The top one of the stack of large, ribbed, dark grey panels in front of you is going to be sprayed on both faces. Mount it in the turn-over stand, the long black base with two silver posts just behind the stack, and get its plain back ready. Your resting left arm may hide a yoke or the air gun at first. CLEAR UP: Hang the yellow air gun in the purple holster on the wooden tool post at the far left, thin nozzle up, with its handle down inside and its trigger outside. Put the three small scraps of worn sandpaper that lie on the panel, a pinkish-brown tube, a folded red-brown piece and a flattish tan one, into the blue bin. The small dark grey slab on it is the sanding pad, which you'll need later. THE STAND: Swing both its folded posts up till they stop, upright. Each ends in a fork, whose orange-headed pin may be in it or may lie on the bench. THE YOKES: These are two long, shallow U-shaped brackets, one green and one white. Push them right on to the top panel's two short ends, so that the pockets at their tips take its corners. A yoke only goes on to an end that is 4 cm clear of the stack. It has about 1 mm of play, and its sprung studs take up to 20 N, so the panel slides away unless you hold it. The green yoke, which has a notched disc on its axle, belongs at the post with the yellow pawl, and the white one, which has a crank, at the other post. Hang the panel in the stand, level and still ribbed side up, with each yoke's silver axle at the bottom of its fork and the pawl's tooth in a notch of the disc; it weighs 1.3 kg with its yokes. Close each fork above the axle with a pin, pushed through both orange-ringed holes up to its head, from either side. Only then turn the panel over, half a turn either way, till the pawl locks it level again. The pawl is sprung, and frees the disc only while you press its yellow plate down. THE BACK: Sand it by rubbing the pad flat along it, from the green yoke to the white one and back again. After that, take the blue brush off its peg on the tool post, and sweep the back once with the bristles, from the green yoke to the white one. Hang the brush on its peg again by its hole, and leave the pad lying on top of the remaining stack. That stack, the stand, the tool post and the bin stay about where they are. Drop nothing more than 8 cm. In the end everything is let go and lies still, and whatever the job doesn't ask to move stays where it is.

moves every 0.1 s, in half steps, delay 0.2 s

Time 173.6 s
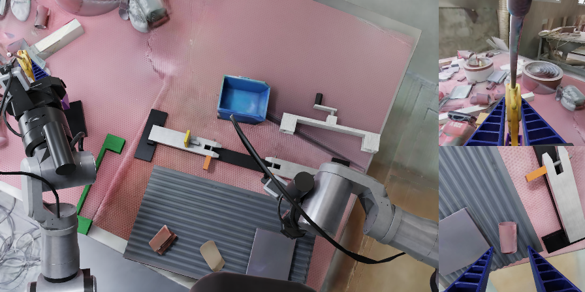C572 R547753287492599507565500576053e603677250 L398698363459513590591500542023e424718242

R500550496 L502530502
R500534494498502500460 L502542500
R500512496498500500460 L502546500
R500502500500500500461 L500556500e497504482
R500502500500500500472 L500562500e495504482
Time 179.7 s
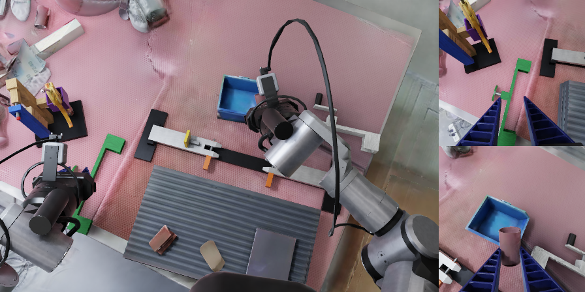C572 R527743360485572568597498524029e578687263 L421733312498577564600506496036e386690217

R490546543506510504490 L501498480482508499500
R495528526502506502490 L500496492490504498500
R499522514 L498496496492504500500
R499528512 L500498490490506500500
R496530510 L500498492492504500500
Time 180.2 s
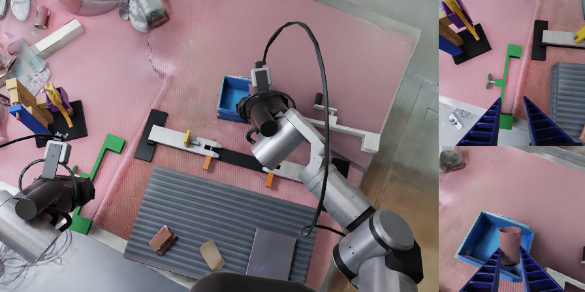C572 R525752370487567573598500518029e567689265 L423733307505586551599502486036e383684222

R500522508 L500498494494502500500
R498516506 L500498496496502500500
R496514506 L498498498496502500500
R496510506 L498498498496502500500
R498508504 L498498500
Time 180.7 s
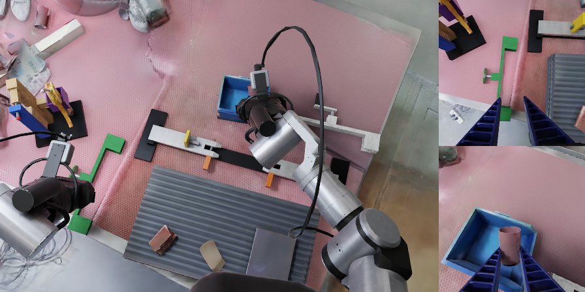C572 R525758371487567573598499518029e562690265 L424733305507589546599501483036e382682224

R498506504 L498498500498500500500
R496506504 L498498498496502500500
R496506504 L496498498
R496504504 L496498500
R498500502500500502516
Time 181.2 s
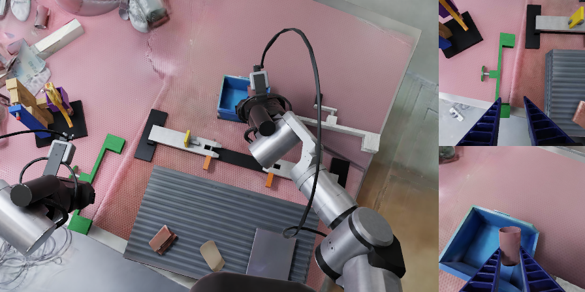C572 R525761372487567573598499518029e560690265 L424733304508590543598501481036e382681225

R498496502500500502516
R500496502500500500513
R502496502
R500496502
R498496502
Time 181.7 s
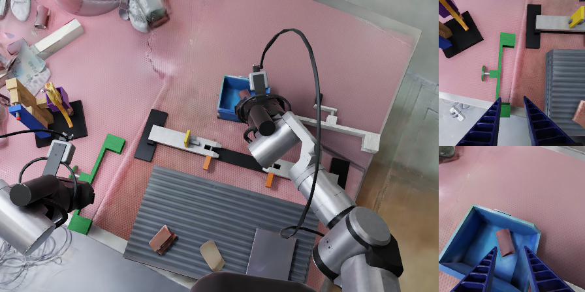C572 R524761372487567573598500518043e559690266 L424733304508590543598501481036e382681225

R498496502
R498496502
R498496502
R498496502
R498496500
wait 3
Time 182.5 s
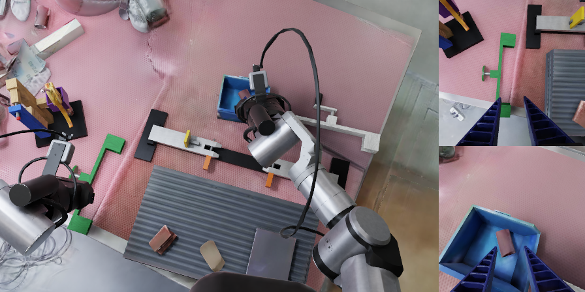C572 R524760372486567573598500519043e560690266 L424733304508590544598501481036e382681225

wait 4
R502488496
R504476490
R503448474
R500424460
R489434448496496500500
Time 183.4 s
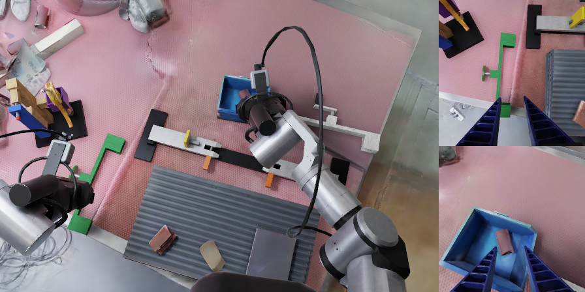C572 R526755369488568572598499517043e565689265 L424733304508590544598501481036e382681225

R479460439492494498500
R481474437490494498500
R479486435488492497508
R477496433486492495508
R475502429484492495505
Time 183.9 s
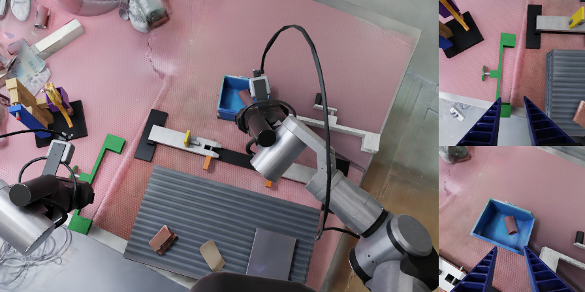C572 R522744353487574566598498522048e576689263 L424733304508590544598501481036e382681225

R486502459490496498500
R486500461492496498505
R485502441486496495505
R477502429484492495500e492512496
R482500461492494498500e492512494
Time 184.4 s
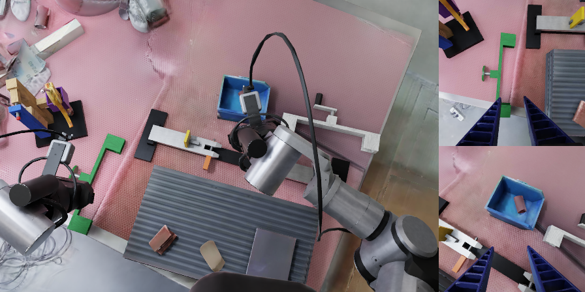C572 R519745339487582556597497526054e577689262 L424733304508590544598501481036e382681225

R480502459492496498505
R481502441486496495505
R471500429484492497500
R480498461492494498500
R482500459492494496500
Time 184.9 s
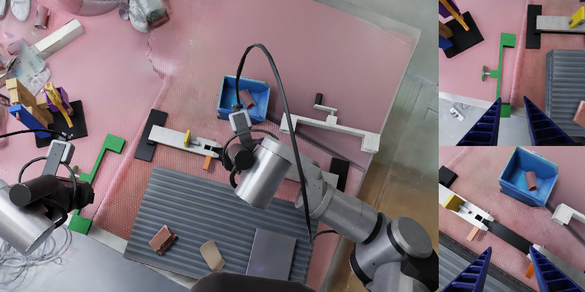C572 R515745325489588546595496530059e575690262 L424733304508590544598501481036e382681225

R479500441488494495500
R471498429486492497500
R482498459492494498500
R482500461492494498508
R479500441486494495508e489482515
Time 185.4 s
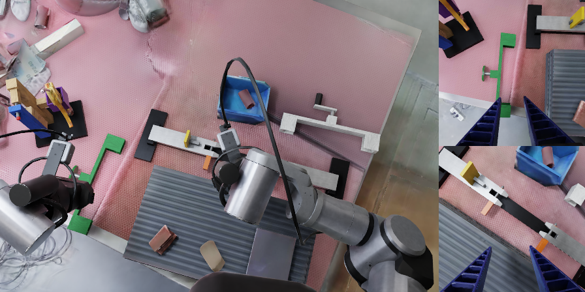C572 R511746313490592537594496535059e573690263 L424733304508590544598501481036e382681225

R473500429484492495500e485476519
R486498463492494496500
R486500461492496496500
R479500441488494495500
R473500429484490497500e483474517
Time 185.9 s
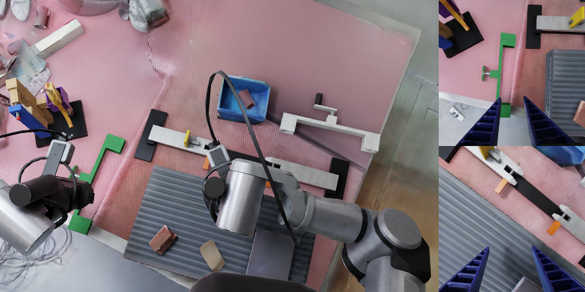C572 R508746300493596527592496538066e570687265 L424733304508590544598501481036e382681225

R484498461492494498500e497462520
R490498466494496494500
R483500441488494495500
R475500429484492495500
R486500459490496496500e487470515
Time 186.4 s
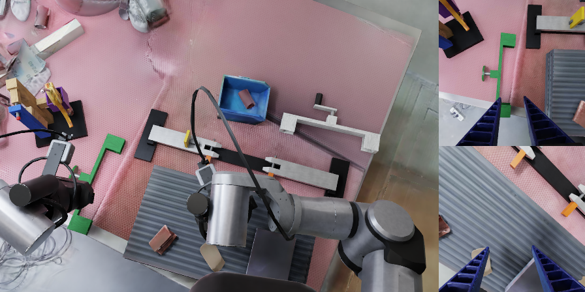C572 R503746285495599515590498544066e567683268 L424733304508590544598501481036e382681225

R484502461492496498500e487464519
R488502451490494494500
R479502439486492495500
R484500459492496496500
R493516478496498498500e492474510
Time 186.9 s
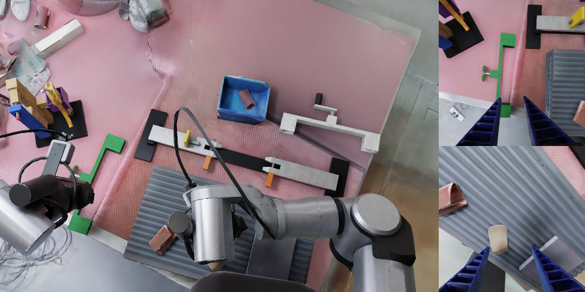C572 R499747271499600504588499548066e562680270 L424733304508590544598501481036e382681225

R495528486e497468512
R502528498
R500522494498498498500
R496518492
R496516492e494486506
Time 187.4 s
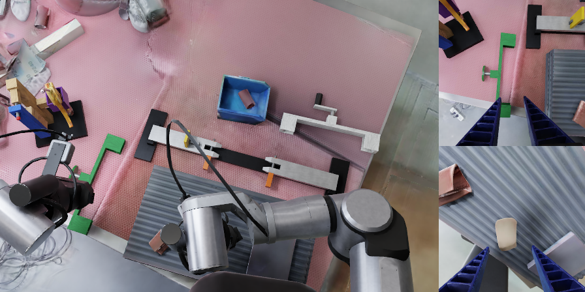C572 R498752267500600502587499549066e559677271 L424733304508590544598501481036e382681225

R496514494e496480506
R502510502
R500510498
R498510498
R498510496498500500500
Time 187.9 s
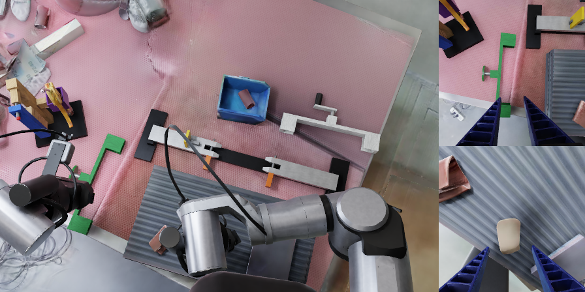C572 R497755266500600501587499550066e558676272 L424733304508590544598501481036e382681225

R498506496
R498504496
R496502496
R496500496e496492502
R498500498
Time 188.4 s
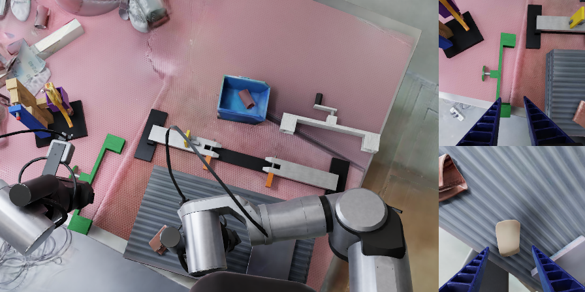C572 R497757266500600501587499549066e558677272 L424733304508590544598501481036e382681225

hold
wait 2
R498502500
R498504500500502500500
R498506500
R496510498
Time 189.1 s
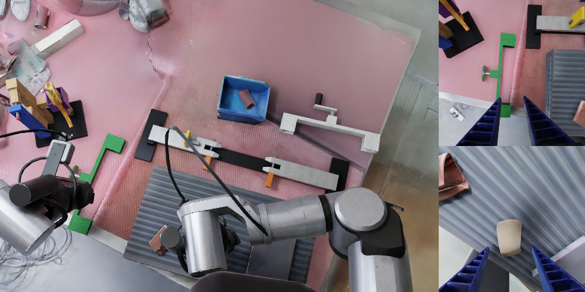C572 R497757266500600500587500549066e558676272 L424733304508590544598501481036e382681225

R496510498498502500500
R498510498
R498510496
R498512496
R498512498
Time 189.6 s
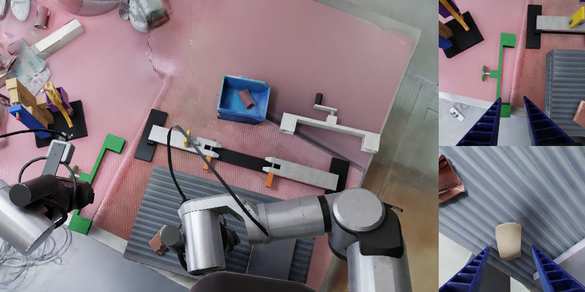C572 R497759266500600500588500548066e557677272 L424733304508590544598501481036e382681225

R498512498
R498512496
R498514496
R498514498
R500500500
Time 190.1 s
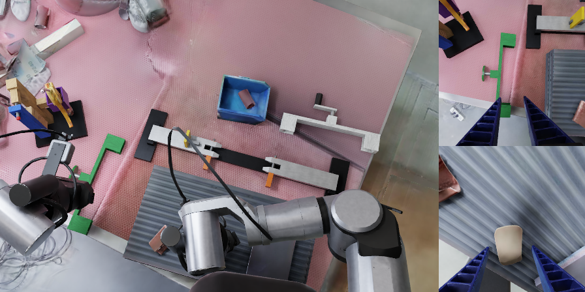C572 R497762266500600500588500548066e557678271 L424733304508590544598501481036e382681225

hold
hold
hold
R500500500500500500460
R500500500500500500460
R500500498500500500460
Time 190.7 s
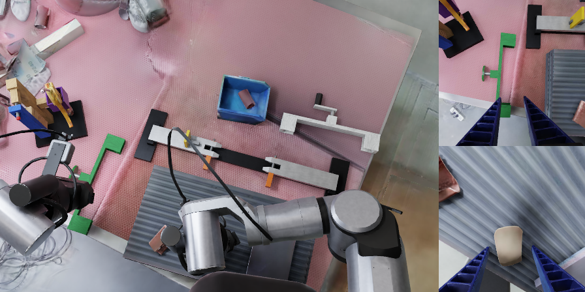C572 R497762266500600500588500548053e557678271 L424733304508590544598501481036e382681225

R500500498500500500463
R500500500500500500463
R500500500500500500463
hold
hold
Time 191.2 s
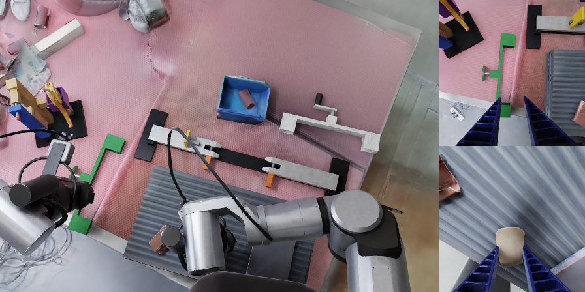C572 R497761266500600500588500548038e558677272 L424733304508590544598501481036e382681225

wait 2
R502486504
R502470506
R503448516
R505436522
R505436524504500502490
R508454542510502504490
R511468560514504505490
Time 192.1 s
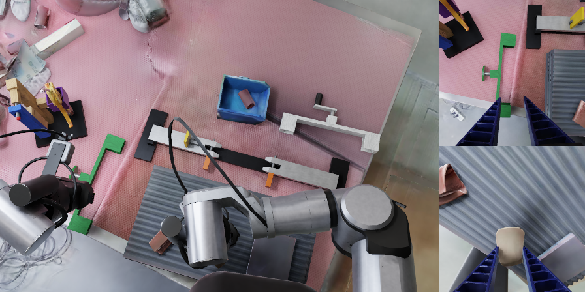C572 R499749269500600500588500548038e560672273 L424733304508590544598501481036e382681225

R513472567516504507490
R509484568518504507490
R509494572520504507490
R513498571518504507490
R510500544510504504490
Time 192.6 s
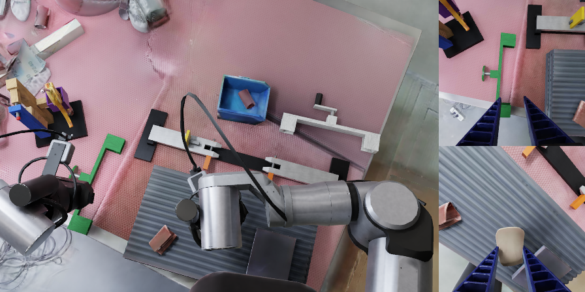C572 R502744288494598517590498544038e567667273 L424733304508590544598501481036e382681225

R510502542510504504490
R509502560516504507490
R515502571518506507490
R510502542510504504490
R510502544510504504490 L508500496498502500500
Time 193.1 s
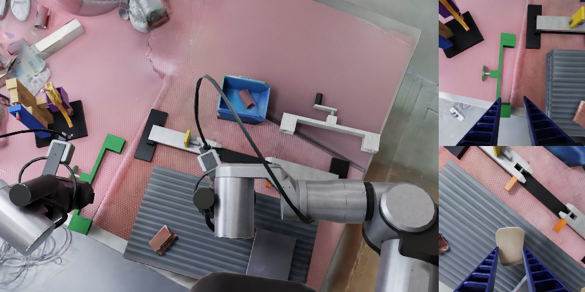C572 R504744302490595530591497541038e572667272 L424733304508590544598501481036e382681225

R511502562516504507490 L516502491496506500500
R517502571518506507490e521520489 L521502487494508502500
R510502542510502504490e512520491 L514502491496504502500
R508502542510504506490 L525502485494508502512
R509500562516506507490 L537506474490512504512
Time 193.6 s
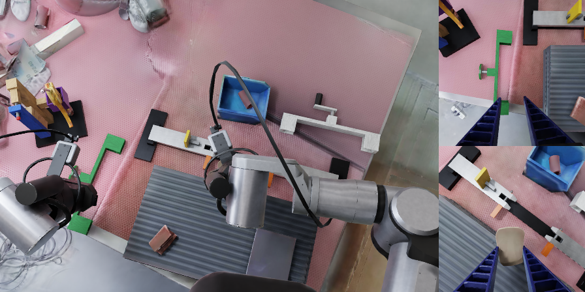C572 R507744315487590541593496537038e576669271 L426733302508591541598501478036e382680228

R517500569518506507490 L545504472490516504507
R510502542510504504490 L529502483494510502500
R512504543510504504490 L533504480492512502511
R509502562516504507490 L545506470488516505510e502474550
R515502569518506507490 L554506465486518507505e507470560
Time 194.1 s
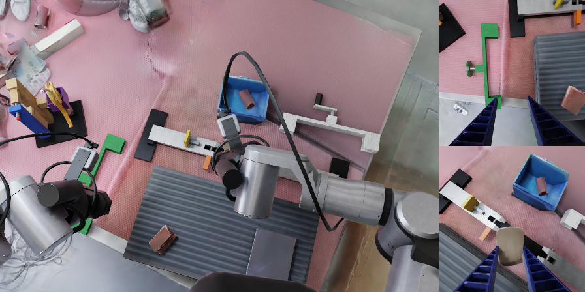C572 R509743331483582555594497533038e578672269 L435735296508595531595503467055e382677236

R512502541510504504490 L533504478492512504500
R510504542510504504490e500522492 L535504478492512504511
R511502562516504505490e498530492 L545506470488516505511
R513504567516506507490 L556506465486520505506e525492565
R508502542510504506490 L535504478492512504500e514474545
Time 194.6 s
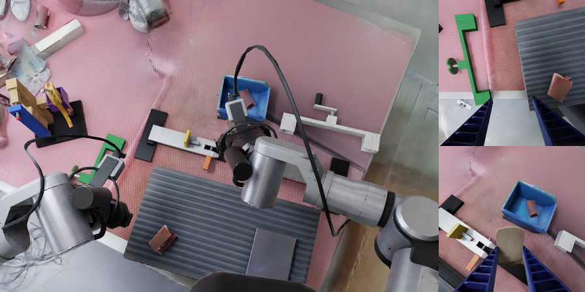C572 R513744346482572567596497529038e578676268 L446736288507598520589503455067e386676248

R506502542510504506490 L531504480492512504500
R507500560516504507490 L545506470488516505500
R513504569518506507490 L554506465486518505500
R510506542510504504490 L533504478492512504500e526486543
R504522536506504504490 L533506478492512504500e528478545
